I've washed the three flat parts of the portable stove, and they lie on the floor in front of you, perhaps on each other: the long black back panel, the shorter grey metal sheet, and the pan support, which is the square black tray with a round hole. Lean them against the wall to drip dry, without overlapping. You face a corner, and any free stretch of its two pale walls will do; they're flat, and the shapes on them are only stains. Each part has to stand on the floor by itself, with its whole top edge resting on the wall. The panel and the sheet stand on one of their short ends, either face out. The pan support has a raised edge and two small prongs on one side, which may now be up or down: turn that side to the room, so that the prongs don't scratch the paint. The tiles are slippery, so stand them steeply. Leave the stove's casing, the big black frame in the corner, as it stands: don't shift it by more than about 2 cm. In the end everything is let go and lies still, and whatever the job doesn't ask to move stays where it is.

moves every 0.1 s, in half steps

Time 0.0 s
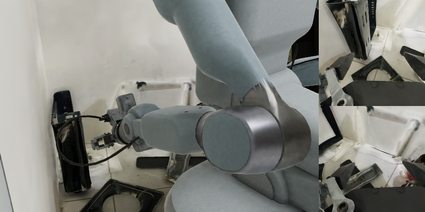C526 R537639542438557554566500575102e651565449 L459640472457558569585499553102e536564348

R500514504490512496494
R502526508481524489494
R493522512479528489500
R491520514478528491500e455550514
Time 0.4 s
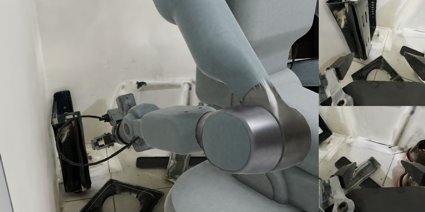C526 R538646543453569554578504563096e642572446 L459640472457558569585499553102e536564348

R491522514478528491500e455552524
R493524514481526487500
R491524512479528489500
R493526512477528489500e496550616
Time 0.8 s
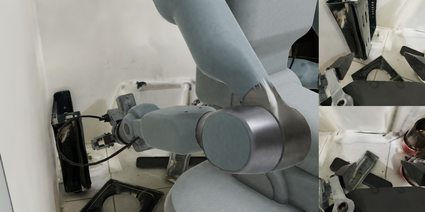C526 R539652545471582549590506543096e633583453 L459640472457558569585499553102e536564348

R495526518481524487500e490546622
R491526516481524487500
R493528514477524487500
R493528514477524489500e439540567
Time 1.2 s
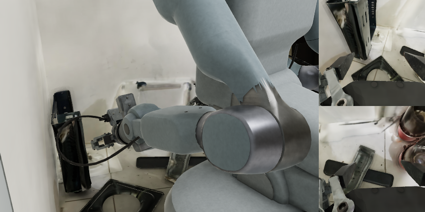C526 R538658546487592538597503525096e626592471 L459640472457558569585499553102e536564348

R497528520475520487500e444532577
R497528518471518487500
R481538517470518493500
R464554504470520497500e441516567
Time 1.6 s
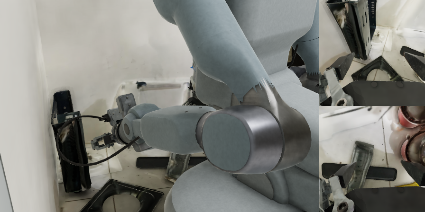C526 R535665547497598517599501511096e612598483 L459640472457558569585499553102e536564348

R462562494478522497500e459508562
R466560496488522495500
R461556480488520499500
R475536487492512500500e486498533
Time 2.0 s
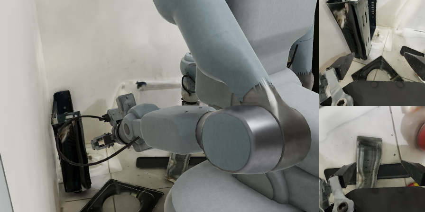C526 R528676545500600507600501496096e604599490 L459640472457558569585499553102e536564348

R482528493494510500500e500494546
R484528499496510498500
R478528491494510500500
R482522493496510500500e494496532
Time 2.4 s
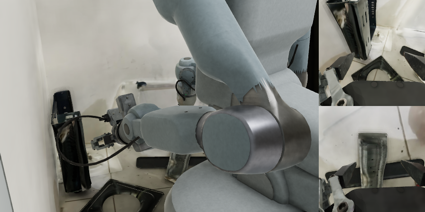C526 R524682544500600503599500488096e602599496 L459640472457558569585499553102e536564348

R488518495498508500500e506492544
R492514502500504498500
R490512496498504500500
R488510495498504500500e501494528
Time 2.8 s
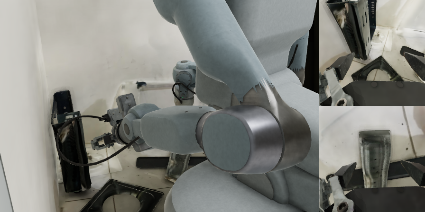C526 R522685543500600502599500484096e602598501 L459640472457558569585499553102e536564348

R490512498498504500500e504490538
R494512504498504500500
R496508500
hold
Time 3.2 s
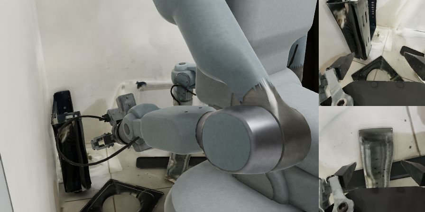C526 R521687543501600500598500482096e602597505 L459640472457558569585499553102e536564348

R496498500e503494516
Re505494516
R502500504
hold
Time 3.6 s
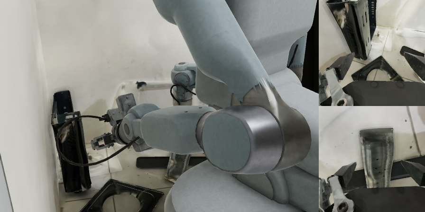C526 R521686543500600501598500481096e602597507 L459640472457558569585499553102e536564348

hold
hold
R500506500
R500512502502498500500
R502514500
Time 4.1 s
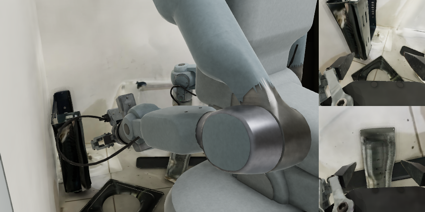C526 R520688543500600501598500482096e603596507 L459640472457558569585499553102e536564348

R504516500e507490526
R504516500e506488532
R506516506500498498500
R502516500
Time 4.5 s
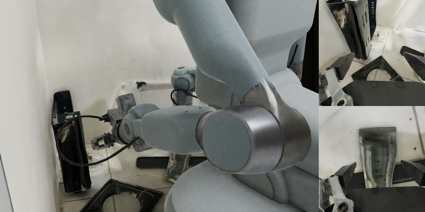C526 R521690543500600501598500483096e603595511 L459640472457558569585499553102e536564348

R504512500500498498500
R502510498
R498512500e501494518
R500516500e501492522
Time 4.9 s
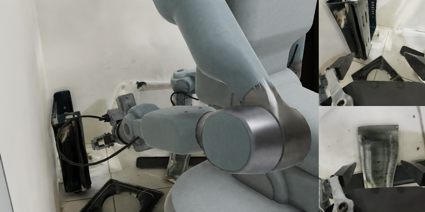C526 R521693542500600500599500483096e603595512 L459640472457558569585499553102e536564348

R504516504
R504516502
R502516500
R500514500
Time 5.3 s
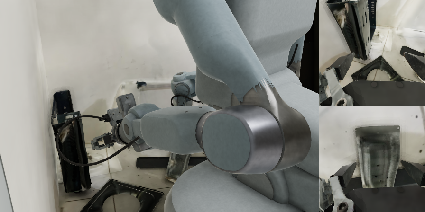C526 R521696543501600501599500483096e602594513 L459640472457558569585499553102e536564348

R500510500
R500510500e499494514
R500510500e499494516
R504510504
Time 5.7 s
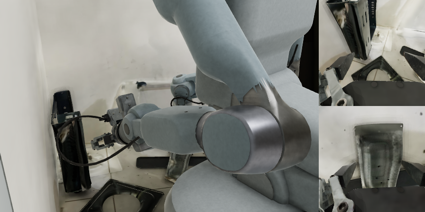C526 R521698542500600501599500484096e602594515 L459640472457558569585499553102e536564348

R502510502
R500500500
R500500500
R500498500
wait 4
R502500500500500500494
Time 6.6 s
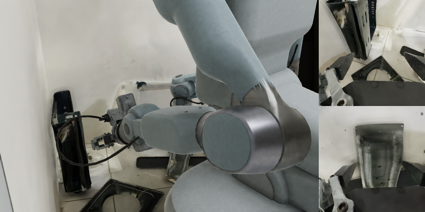C526 R521698543501600501599500484096e602594515 L459640472457558569585499553102e536564348

R502500500500500500494
R502502500500500500487
R500502500500500500487
R500502498500500500487
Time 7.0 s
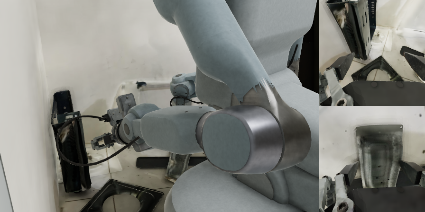C526 R521697543501600501599499484085e602594515 L459640472457558569585499553102e536564348

R502504498500500500487
R502502496500500500487
R502504496500500500487
R504502496498500500487
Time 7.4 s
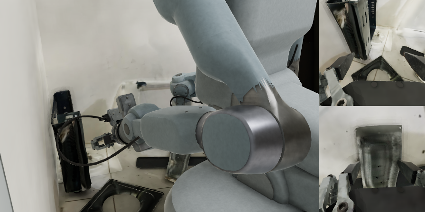C526 R520697543501600501599499484079e602594515 L459640472457558569585499553102e536564348

R504502496498500500494
R504502496500500500494
R502502496500500500494
R502502496500500500504
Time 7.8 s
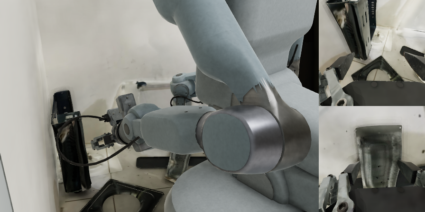C526 R521697543501600501599500484079e602594515 L459640472457558569585499553102e536564348

R502502496
R502502496
R500500500
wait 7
R500482500
R500464500
R494434502
R494414502
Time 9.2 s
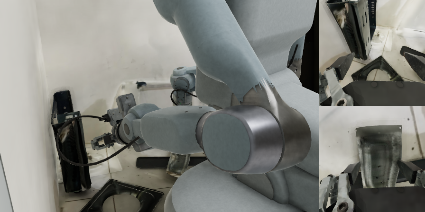C526 R522688542502600501599498484079e604593516 L459640472457558569585499553102e536564348

R492442504
R490478503e509494510
R498496498
R496496504
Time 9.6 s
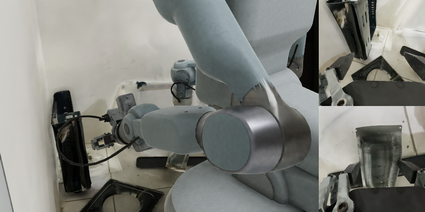C526 R521684542501600501599499484079e606592518 L459640472457558569585499553102e536564348

R494496504
R496496504
R496496502
R498498502
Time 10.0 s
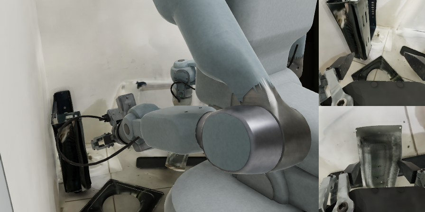C526 R521683542501600501599499484079e606592518 L459640472457558569585499553102e536564348

hold
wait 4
R507482518514494501500
R512464537528490499500
R514458535532486500500
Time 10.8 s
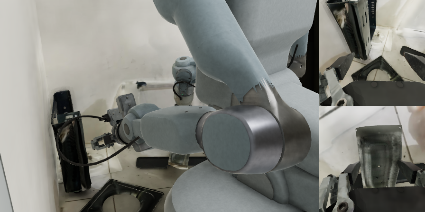C526 R522678549501599515599501488079e609590519 L459640472457558569585499553102e536564348

R513458529530484500500
R516460531530486500500e535478522
R516458533532486500500e533478522
R514458535532486500500
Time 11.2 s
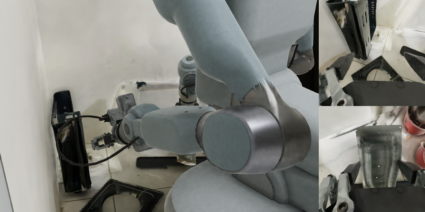C526 R526669558499592539600502499079e616586523 L459640472457558569585499553102e536564348

R510458533532486502500
R514462531532486502500
R516464531530488501500
R516466533530488501500
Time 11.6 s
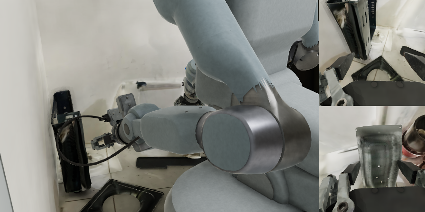C526 R528660567493580560600503508079e622583524 L459640472457558569585499553102e536564348

R514466535532488502500
R514468533532488502500e533492486
R514470533530488503500e533494482
R518474533530490505500
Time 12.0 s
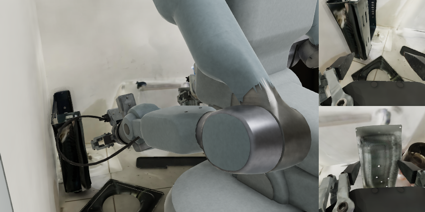C526 R530651575484562577598503518079e628580523 L459640472457558569585499553102e536564348

R518470539532492506500
R516476537532490504500
R516478541532490504500
R516486547532492504500e517498485
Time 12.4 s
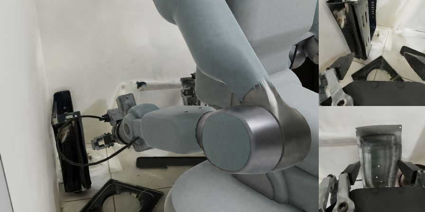C526 R531644585475540588596503526079e632578523 L459640472457558569585499553102e536564348

R512490547530492503500e509504482
R513502529516496501500
R507514526508500500500
R499516528508500502500
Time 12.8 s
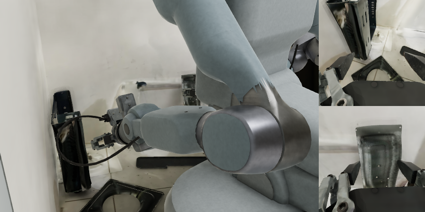C526 R532644591471528591596501530079e632579521 L459640472457558569585499553102e536564348

R499514530508500502500
R499512524508500500500
R499510520
R497510514504500500500
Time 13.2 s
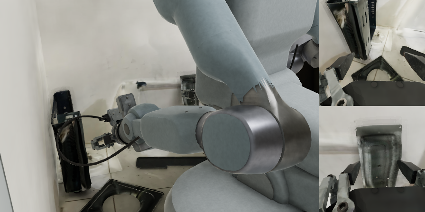C526 R531646595471524593595501530079e630580521 L459640472457558569585499553102e536564348

R499508514e491512488
R497508514504500500500e491514486
R503510514
R504512508502502500500
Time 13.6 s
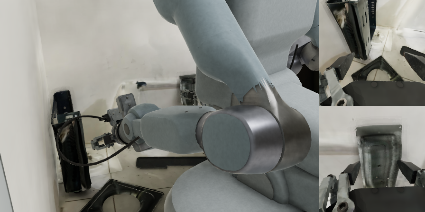C526 R530647598470521593595501530079e629582520 L459640472457558569585499553102e536564348

R502506504
hold
hold
hold
R502504504
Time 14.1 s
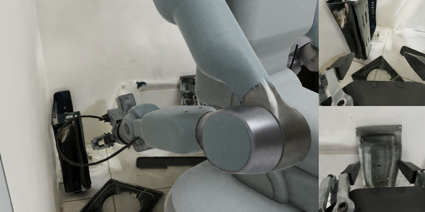C526 R530647598471521593595501530079e628583519 L459640472457558569585499553102e536564348

R500510504
R500514504
R500514502
R500512500
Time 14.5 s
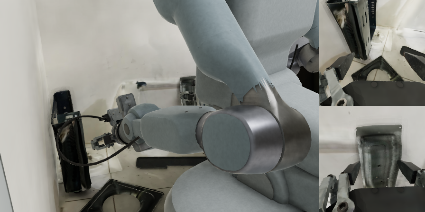C526 R530649599471520593596501530079e627583519 L459640472457558569585499553102e536564348

R500514498e497512482
R500500500
R500500500500500500500
hold
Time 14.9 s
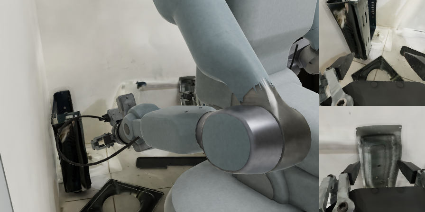C526 R530649600471520593595501530079e627584517 L459640472457558569585499553102e536564348

hold
hold
hold
R500502500500500500518
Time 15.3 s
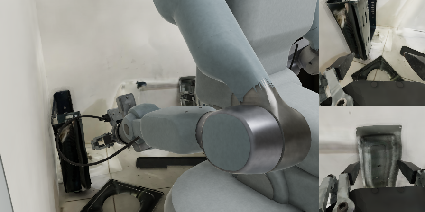C526 R530649600471520594595501530079e627584517 L459640472457558569585499553102e536564348

R500502500500500500518
R500500500500500500514
hold
hold
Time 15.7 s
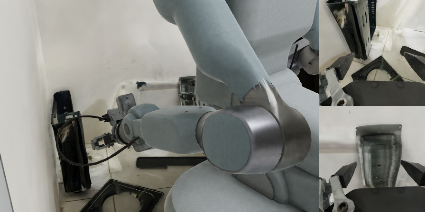C526 R530649600471520594595501530095e627584517 L459640472457558569585499553102e536564348

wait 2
R503496470488500497500
R507492440478502493500
R504488424476500493500
R490506427476502495500
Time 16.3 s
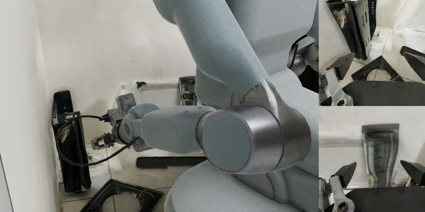C526 R531648589473534590596500528095e631582516 L459640472457558569585499553102e536564348

R483524433478504495500
R477534431478504497500
R486526453484502497500e491518474
R484528459486502495500e485520471
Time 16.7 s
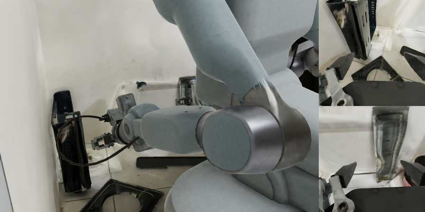C526 R527653578476546586597501526095e628586512 L459640472457558569585499553102e536564348

R482540455484504493500
R475548443480504495500
R484532463486504495500
R482528465486500493500
